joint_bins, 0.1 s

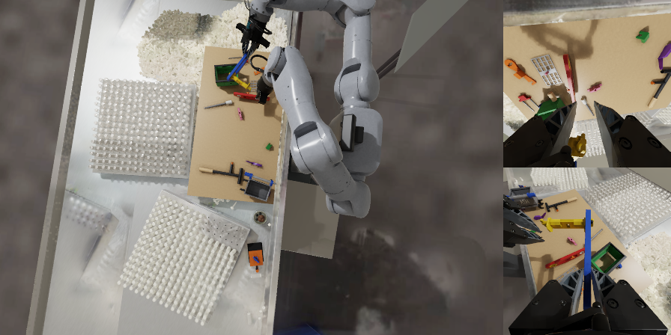R joints 39 -5 -25 -91 39 37 79, 409 -332 267, 29 51 -81, 87 -49 0, 10. L joints 131 112 -153 -75 -34 -15 -68, 354 -190 233, 33 6 -94, 9 99 9, 27. Camera 334 175 1167, 1 -7 -100, -99 -10 0

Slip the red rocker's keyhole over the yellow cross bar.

128 128 128 128 128 128 128 0 137 133 132 134 129 131 133 83
